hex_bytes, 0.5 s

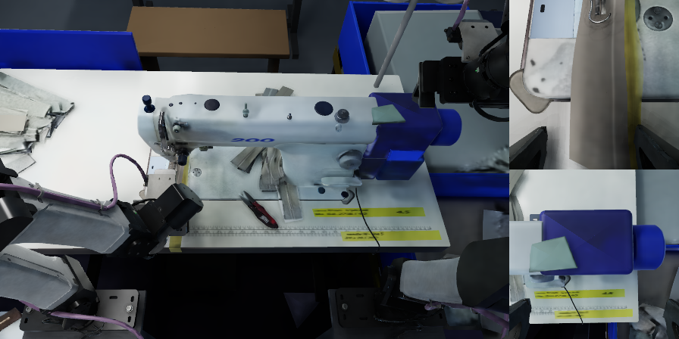R 330 440 416, 2 88 47, 100 -2 0, 90. L -165 739 345, -6 76 64, 100 4 4, 58. Camera 758, 3 85 52, 100 -4 0

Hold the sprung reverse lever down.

8008008008008008000008C897D5E5708A1BA70755
